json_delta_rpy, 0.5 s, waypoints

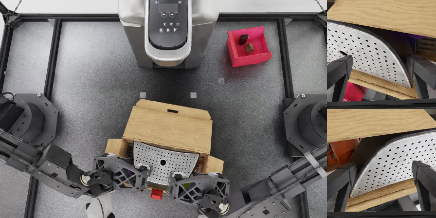R -154 -39 105, 35 37 -86, -3 92 39, 63. L -126 83 102, 23 -47 -85, 29 87 -40, 63. Camera -165 1 815, 27 2 -96, 1 -100 -2

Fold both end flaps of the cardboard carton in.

{"right": {"position": {"x": 10.7, "y": -8.7, "z": 24.0}, "rotation": {"roll": -0.3, "pitch": -0.9, "yaw": -0.5}, "grip": 1.00}, "left": {"position": {"x": 11.0, "y": 12.0, "z": 37.8}, "rotation": {"roll": -1.6, "pitch": 0.8, "yaw": 1.8}, "grip": 0.91}}
